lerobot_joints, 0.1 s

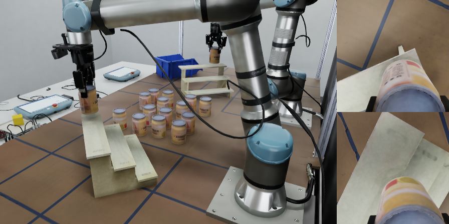R joints 58 -93 102 -100 -90 77, 466 -513 267, 0 0 -100, -94 33 0, 65. L joints -75 -108 -79 -84 90 -10, 630 405 265, 0 0 -100, 41 -91 0, 64. Camera -47 1052 593, 43 -80 -41, -88 -47 0
{"right_j1.pos": 57.5, "right_j2.pos": -93.2, "right_j3.pos": 102.3, "right_j4.pos": -99.7, "right_j5.pos": -90.0, "right_j6.pos": 77.1, "right_grip.pos": 74, "left_j1.pos": -74.7, "left_j2.pos": -107.7, "left_j3.pos": -79.3, "left_j4.pos": -83.6, "left_j5.pos": 89.7, "left_j6.pos": -9.6, "left_grip.pos": 73}

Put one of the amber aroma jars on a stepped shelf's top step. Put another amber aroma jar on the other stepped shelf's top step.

{"right_j1.pos": 48.7, "right_j2.pos": -90.2, "right_j3.pos": 100.0, "right_j4.pos": -100.4, "right_j5.pos": -89.9, "right_j6.pos": 82.6, "right_grip.pos": 29, "left_j1.pos": -74.7, "left_j2.pos": -107.7, "left_j3.pos": -79.3, "left_j4.pos": -83.6, "left_j5.pos": 89.7, "left_j6.pos": -9.6, "left_grip.pos": 28}
